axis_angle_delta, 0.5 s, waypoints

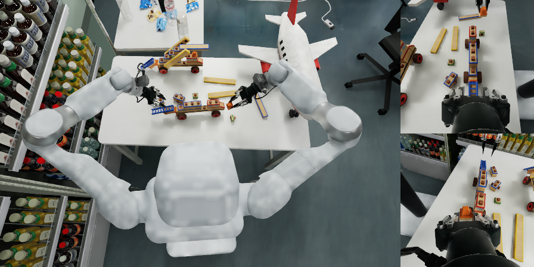R 472 -204 162, -12 63 -77, 97 22 3, 31. L 513 132 151, 1 -50 -87, -100 -3 0, 41. Camera -27 -25 1216, 32 -1 -95, -6 -100 -1

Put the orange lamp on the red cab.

right position: 2.3 4.1 1.4; rotation: 0.84 0.20 -0.50 17.5; gripper: 0.0
left position: 0.0 0.0 -0.1; rotation: -0.49 -0.86 -0.15 0.1
